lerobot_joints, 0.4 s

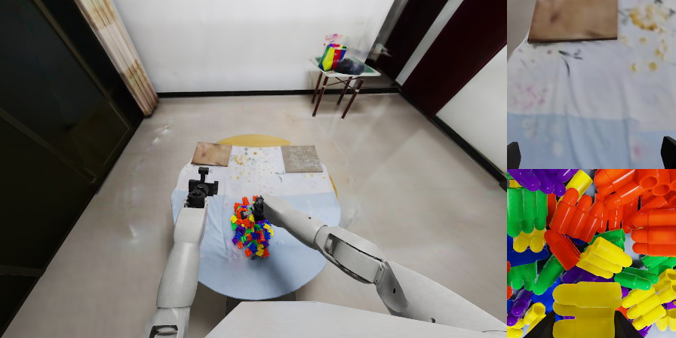R joints -31 -10 68 50 32 -19 51, 514 39 107, 2 15 -99, 96 27 6, 37. L joints -5 9 1 -97 -1 41 0, 604 302 349, 78 10 -62, 0 -99 -17, 89. Torso joints -30. Base. Camera 160 58 1066, 60 0 -80, 0 -100 0
{"right_j1.pos": -31.4, "right_j2.pos": -9.8, "right_j3.pos": 67.7, "right_j4.pos": 50.1, "right_j5.pos": 31.5, "right_j6.pos": -18.8, "right_j7.pos": 51.4, "right_grip.pos": 41, "left_j1.pos": -4.6, "left_j2.pos": 9.2, "left_j3.pos": 0.7, "left_j4.pos": -97.0, "left_j5.pos": -0.9, "left_j6.pos": 41.2, "left_j7.pos": 0.3, "left_grip.pos": 99, "t1.pos": -30.0, "forward.pos": 0.0, "left.pos": 0.0, "turn_left.pos": 0.0}

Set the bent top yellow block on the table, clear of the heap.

{"right_j1.pos": -31.3, "right_j2.pos": -9.7, "right_j3.pos": 67.7, "right_j4.pos": 50.1, "right_j5.pos": 31.5, "right_j6.pos": -18.8, "right_j7.pos": 51.4, "right_grip.pos": 36, "left_j1.pos": -4.6, "left_j2.pos": 9.2, "left_j3.pos": 0.7, "left_j4.pos": -97.0, "left_j5.pos": -0.9, "left_j6.pos": 41.2, "left_j7.pos": 0.3, "left_grip.pos": 99, "t1.pos": -30.0, "forward.pos": 0.0, "left.pos": 0.0, "turn_left.pos": 0.0}
